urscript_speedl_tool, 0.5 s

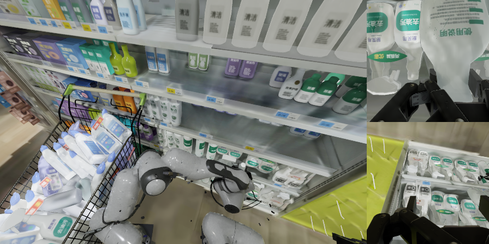R 577 680 56, 8 91 40, -98 0 18, 89. L 377 931 457, 45 36 81, -87 -2 49, 48. Camera 1134, -1 73 68, 100 1 0

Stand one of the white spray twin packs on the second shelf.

speedl(in_tool([0.000, 0.000, 0.000, 0.00, 0.00, 0.00]), a=5) # right
rq_move(1) # right
speedl(in_tool([-0.010, 0.006, 0.001, -0.01, -0.04, 0.01]), a=5) # left
rq_move(230) # left
